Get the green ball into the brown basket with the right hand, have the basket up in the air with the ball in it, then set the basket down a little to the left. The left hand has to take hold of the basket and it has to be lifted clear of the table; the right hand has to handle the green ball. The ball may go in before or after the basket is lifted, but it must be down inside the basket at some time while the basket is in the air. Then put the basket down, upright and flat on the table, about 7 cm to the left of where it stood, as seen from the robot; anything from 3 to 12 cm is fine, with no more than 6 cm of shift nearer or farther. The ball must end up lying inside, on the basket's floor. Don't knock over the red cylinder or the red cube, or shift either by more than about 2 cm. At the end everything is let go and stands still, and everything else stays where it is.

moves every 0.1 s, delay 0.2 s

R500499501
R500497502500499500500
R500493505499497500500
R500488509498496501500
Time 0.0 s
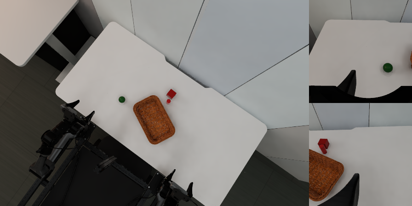C581 R539771201549553570580505440100 L409777291550551570583496444100

R501483513497494501500
R501479518497492501500
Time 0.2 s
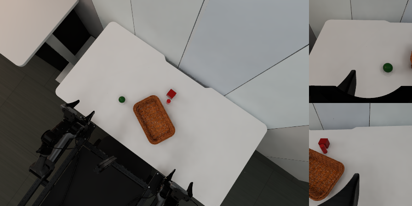C581 R539770201548554570581505441100 L409777291550551570583496444100

R501476523497491501500
R502473528497490501500
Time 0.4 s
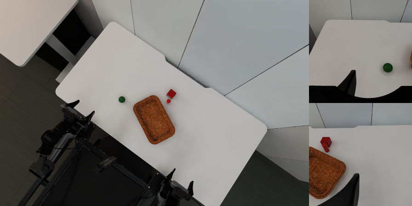C581 R539768203544556570582505443100 L409777291550551570583496444100

R501472534497489501500
R500472540497488501500
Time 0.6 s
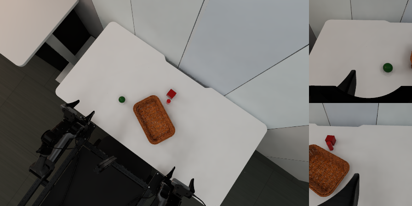C581 R539765207540559571585505448100 L409777291550551570583496444100

R500473546496488501500
R498475553495487501500
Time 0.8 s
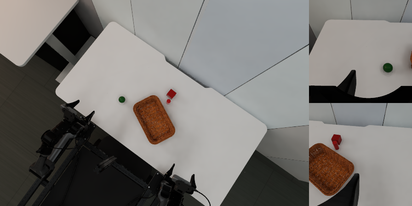C581 R539761212534561572589505454100 L409777291550551570583496444100

R494478559495485501500
R490482565495484500500
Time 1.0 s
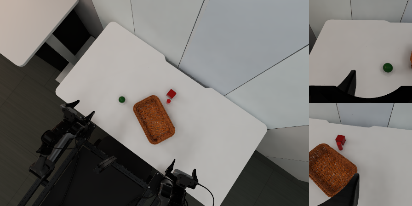C581 R539757219529564571591504459100 L409777291550551570583496444100

R485487570495484500500
R479493575494484500500
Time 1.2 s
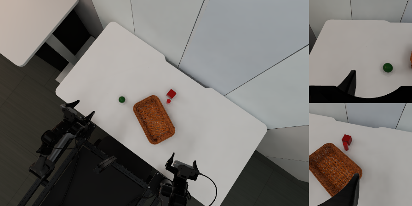C581 R538754229522567571594504467100 L409777291550551570583496444100

R473500578494484500500
R468508580494484500500
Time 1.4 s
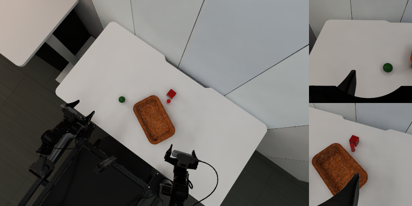C581 R536753241515570570597503475100 L409777291550551570583496444100

R462515580494484500500
R455524579494483500500
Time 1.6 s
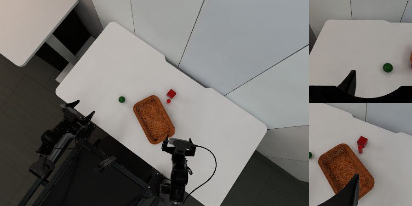C581 R531754254509574567599503484100 L409777291550551570583496444100

R448530575494483500500
R443537571494484499500
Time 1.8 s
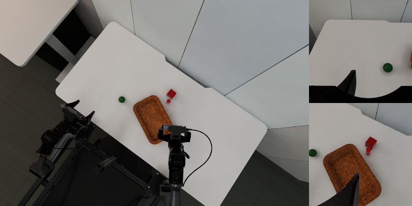C581 R525758267503578563600502493100 L409777291550551570583496444100

R438544565494484499500
R435550558495485499500
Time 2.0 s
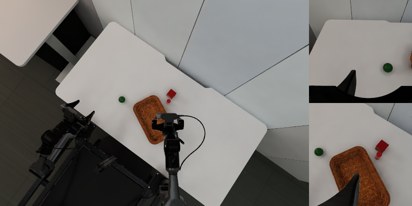C581 R517764279497581559600502503100 L409777291550551570583496444100

R434555550495485499500
R433558542496486499500
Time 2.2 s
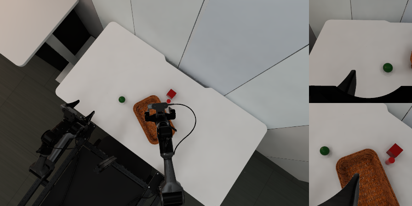C581 R507772290492584554599502511100 L409777291550551570583496444100

R434559535496487499500
R437559528497487499500
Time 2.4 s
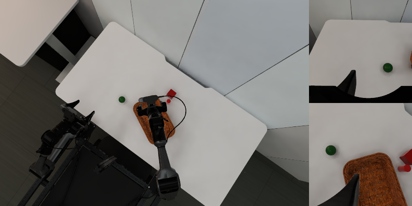C581 R496783298488586550598502519100 L409777291550551570583496444100

R440558521497488499500
R445555515497489498500
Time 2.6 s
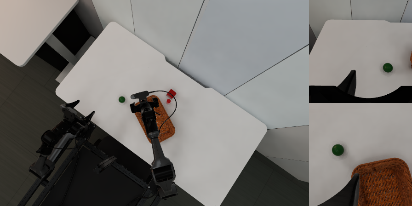C581 R485794303486588546596502526100 L409777291550551570583496444100

R450551510498490498500
R456546506498491499500
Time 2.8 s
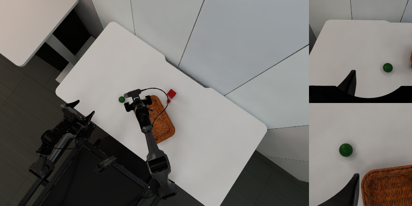C581 R476804306484589542594502533100 L409777291550551570583496444100

R463539504499493499500
R471532502500494500500
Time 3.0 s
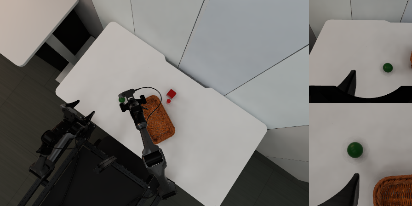C581 R468814307483591538593502538100 L409777291550551570583496444100

R478523502500496500500
R485513503501497500500
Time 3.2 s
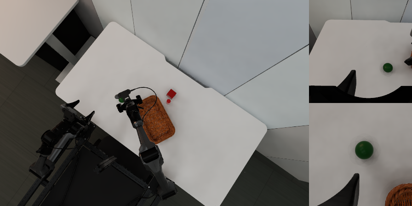C581 R462821306482592536591502541100 L409777291550551570583496444100

R491504504
R495499503
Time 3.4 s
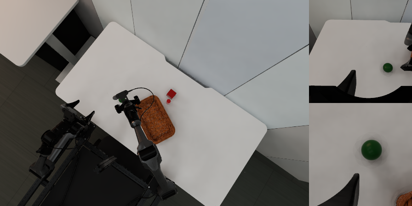C581 R459825306482592535590502543100 L409777291550551570583496444100

R497497503
R498498503
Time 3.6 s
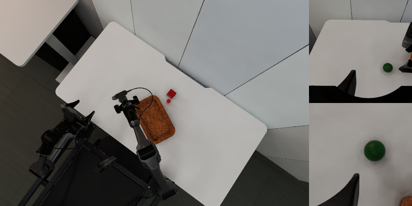C581 R458826306481592534590502544100 L409777291550551570583496444100

R498498503
R498497503
R498498503
R498498502
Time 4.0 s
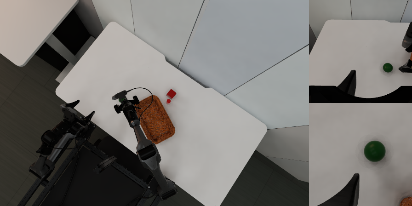C581 R458826306481592535590502544100 L409777291550551570583496444100

R498499501
hold
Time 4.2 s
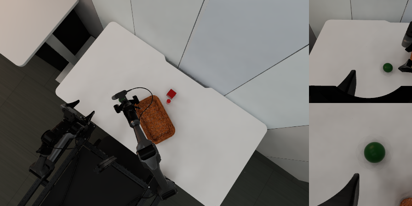C581 R457826307481592535590502544100 L409777291550551570583496444100

hold
hold
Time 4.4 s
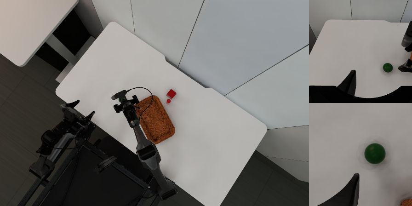C581 R457825307481591536590502544100 L409777291550551570583496444100

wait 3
R497506503500500500474
R492512506500500500474
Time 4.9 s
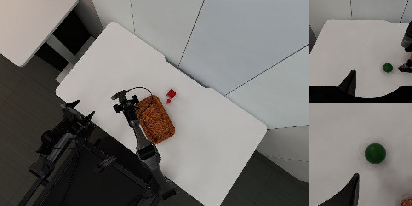C581 R457826307481591536590502544100 L409777291550551570583496444100

R488519508500500500486
R486523508
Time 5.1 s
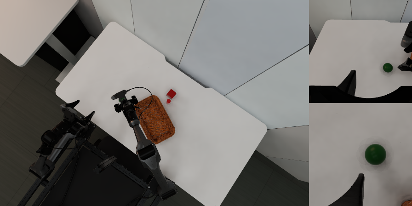C581 R457826307481591536590502544089 L409777291550551570583496444100

R487523508
R489522508
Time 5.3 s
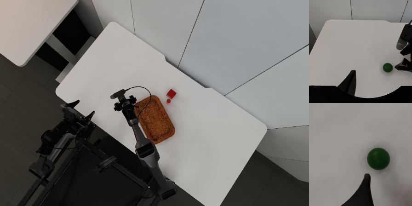C581 R454830309480591536589502545075 L409777291550551570583496444100

R492521508
R494520506
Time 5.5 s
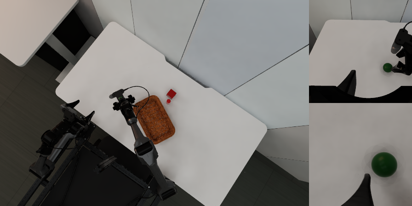C581 R452834311480591536589502545075 L409777291550551570583496444100

R497515503
R499513502
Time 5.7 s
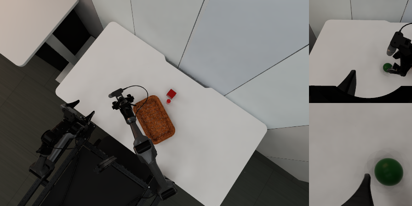C581 R450837313479591537589502545075 L409777291550551570583496444100

R499511502
R499510502
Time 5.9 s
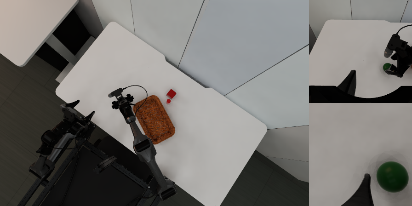C581 R449840314479591537589502545075 L409777291550551570583496444100

R500509500
R501509500
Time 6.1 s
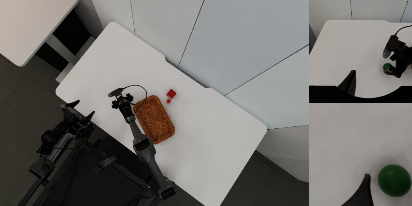C581 R448841314479591537589502545075 L409777291550551570583496444100

R501509500
R501509501
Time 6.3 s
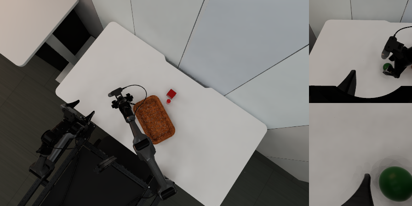C581 R448843315479591537589502545075 L409777291550551570583496444100

R501509500
R502506499
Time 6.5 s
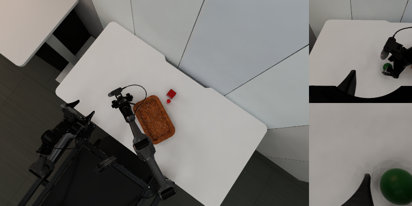C581 R448844315479591537589502545075 L409777291550551570583496444100

R502503498
R502502498
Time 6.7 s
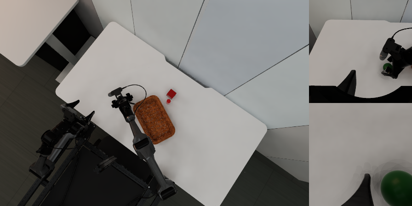C581 R447845316479591537589502545075 L409777291550551570583496444100

R502501498
R503501498
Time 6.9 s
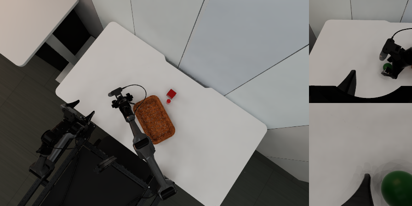C581 R447845316479591537589502545075 L409777291550551570583496444100

R503501497
R502501498
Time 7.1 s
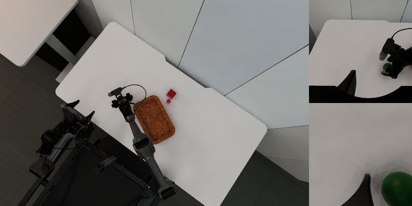C581 R447845316480591537589502545075 L409777291550551570583496444100

R501500499
R501500499
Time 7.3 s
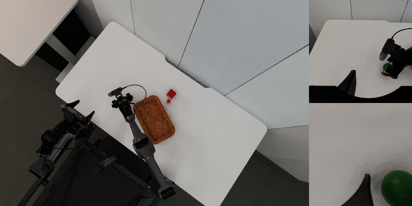C581 R448846316480591536589502545075 L409777291550551570583496444100

hold
hold
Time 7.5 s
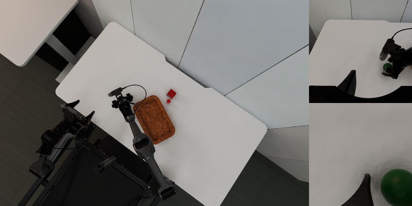C581 R448846315481591536589502545075 L409777291550551570583496444100

hold
R500500500500500500463
R500500500500500500463
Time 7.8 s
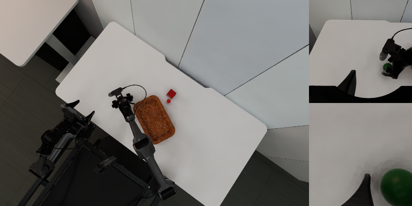C581 R448846315481591536590502545075 L409777291550551570583496444100

R500500500500500500477
R500500500500500500494
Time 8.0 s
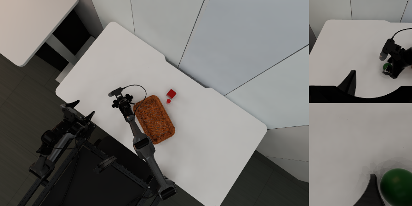C581 R448846315481591536589502545053 L409777291550551570583496444100

R500500500500500500494
R500500500500500500494
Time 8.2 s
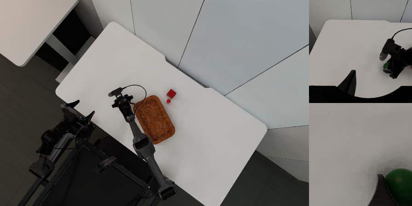C581 R448846315481591536589502545045 L409777291550551570583496444100

R502496499500500500504 L503508504497500502500
R504492497 L506517507494500504500
R506487496 L509524510491501506500
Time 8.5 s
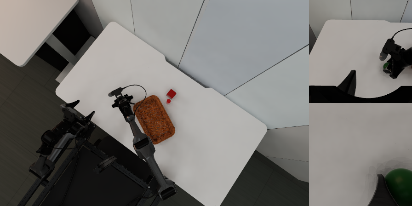C581 R448846315481591536589502545045 L410777291550551570583496444100

R507483497 L511525511490502506500
R508477498 L513523510491503506500
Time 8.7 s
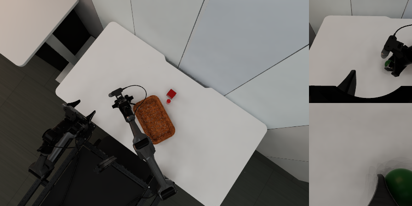C581 R449846314482592534590501545045 L410781292548555568583496444100

R510474498501500501500 L513521509491503505500
R512473497500500501500 L512519508492503505500
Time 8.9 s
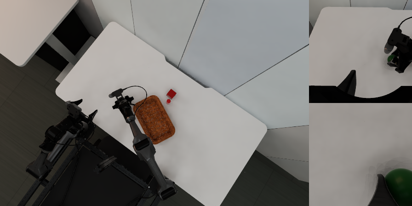C581 R450844312482593533590501545045 L412785293547561564582496443100

R515473496499500500500 L513518507492503504500
R519475493 L513517506492503503500
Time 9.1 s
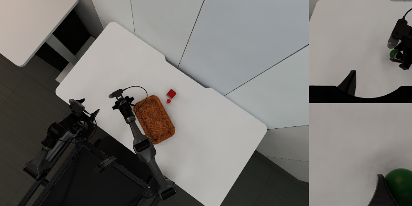C581 R450840311482592534589501545045 L414789295545566560582496443100

R520477491497500500500 L514516505493504503500
R520480491 L514515505493504503500
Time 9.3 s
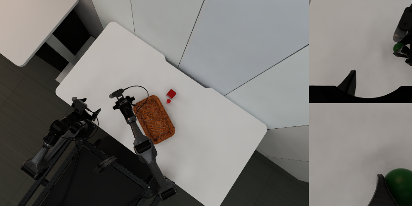C581 R452836311482593533589501545045 L415792296543571556581496442100

R520481491497501500500 L514515504493505503500
R520483490 L514514504493504503500
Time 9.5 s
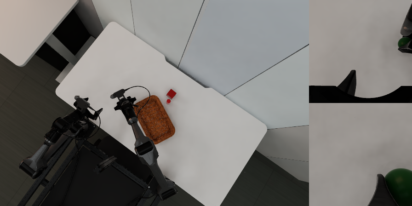C581 R455833309483593532589501546045 L417795297542574552581495441100

R520484489498500499500 L513513504493504502500
R520486489498500499500 L512513505493503502500
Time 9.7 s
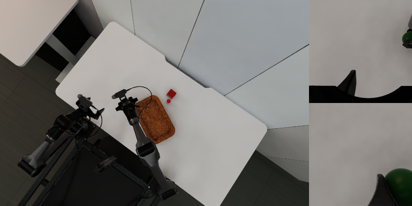C581 R458830307483594531589501545045 L419797298542577548579495439100

R521487489498500500500 L513512504494504502500
R522489489497500500500 L512512505494503502500
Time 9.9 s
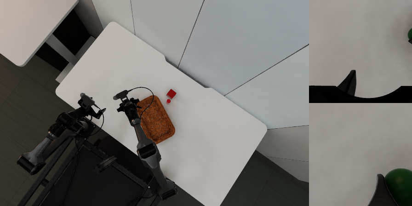C581 R461828305484594530589501545045 L421800298541580543578494438100

R522490489 L512511505494503502500
R522491489498501500500 L513510505494503502500
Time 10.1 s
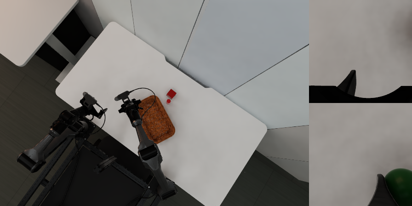C581 R463826303484595528589501546045 L422802299540583539577493436100

R522492488498501500500 L513508506494503502500
R522493488498500500500 L514507507494503502500
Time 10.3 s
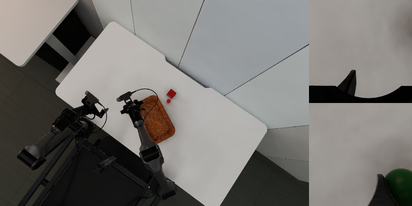C581 R467825301485595527589501546045 L424805299539585535576491436100

R522494489499500500500 L515507507495503502500
R522495489499500500500 L515508507495503502500
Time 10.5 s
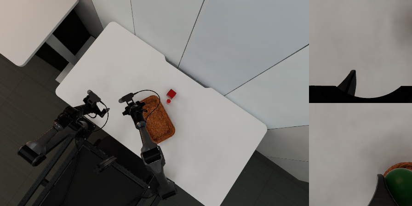C581 R470824299486596525589501546045 L425807300538587531575490435100

R523496489499501500500 L516508507494503501500
R523497489 L516508507494504501500
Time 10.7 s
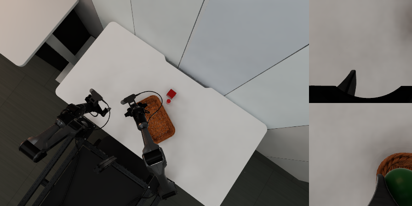C581 R473824296486596523589501546045 L427808301536589527575489434100

R524497489499501500500 L517508507494504501500
R524498488 L518507508494504501500
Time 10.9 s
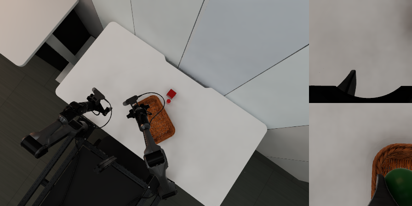C581 R477824294487597522589501546045 L429810301535591523574488433100

R525498488499500500500 L518507508493504501500
R526498487499500500500 L520507507493504501500
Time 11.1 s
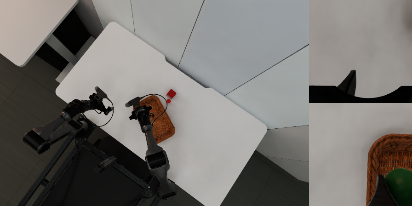C581 R481824291488597521589501546045 L431812302534592518572486432100

R526498486498500500500 L521507506493505501500
R527498485 L522507505492505501500
